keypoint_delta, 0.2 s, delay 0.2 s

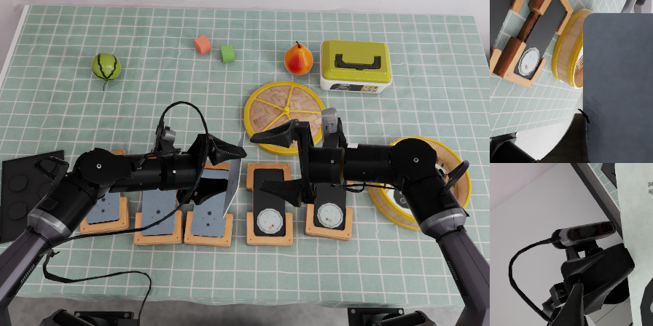R 36 569 253, -92 34 19, 19 82 -55, 89. L -22 607 258, 85 47 26, 34 -84 42, 73. Camera 872, 1 91 40, 100 -1 0

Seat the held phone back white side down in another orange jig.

R531523531508543517542542514 L540525505476568494439531526
